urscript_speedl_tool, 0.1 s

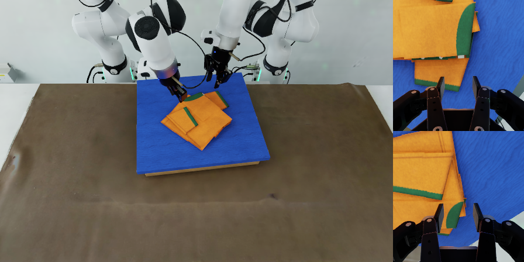R -58 723 668, 19 97 17, -65 0 76, 47. L 81 728 748, -18 97 -14, -60 1 80, 47. Camera 884, 2 82 57, 100 -2 0

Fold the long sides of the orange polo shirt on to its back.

speedl(in_tool([0.000, 0.000, 0.000, 0.00, 0.00, 0.00]), a=5) # right
rq_move(118) # right
speedl(in_tool([-0.008, 0.004, 0.030, 0.00, 0.00, 0.00]), a=5) # left
rq_move(119) # left
